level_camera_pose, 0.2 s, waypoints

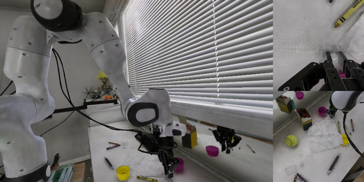R 96 369 524, 6 100 3, -37 0 93, 19. Camera 389, 0 5 100, 100 9 0
R524592381506600503463500593019

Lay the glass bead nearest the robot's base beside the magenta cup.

R525594382508600504465500594000
